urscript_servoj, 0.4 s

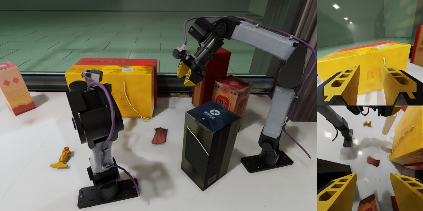R joints 41 93 106 -74 -28 -43, 222 -12 300, 0 64 -77, 100 2 2, 64. L joints 16 68 22 55 40 1, 349 301 253, 91 -41 12, -39 -91 -12, 41. Camera -433 238 619, 82 -19 -54, -22 -97 0
servoj([0.7224, 1.6160, 1.8526, -1.2993, -0.4974, -0.7523]) # right
rq_move(80) # right
servoj([0.2874, 1.1885, 0.3810, 0.9596, 0.7011, 0.0212]) # left
rq_move(143) # left

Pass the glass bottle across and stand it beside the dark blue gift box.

rq_move(79) # right
servoj([0.4691, 1.0158, 0.1577, 1.0093, 0.8304, 0.0039]) # left
rq_move(34) # left
